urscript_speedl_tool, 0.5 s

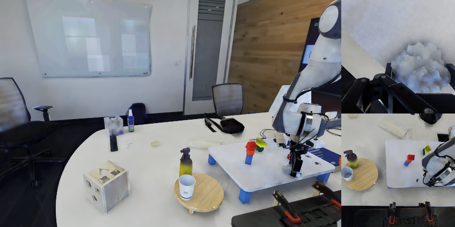R 615 552 727, -2 100 -4, 44 5 89, 77. Camera 662, 1 34 94, 100 -3 0

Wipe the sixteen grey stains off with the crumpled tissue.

speedl(in_tool([-0.042, -0.002, 0.010, 0.00, 0.01, 0.01]), a=5)
rq_move(148)
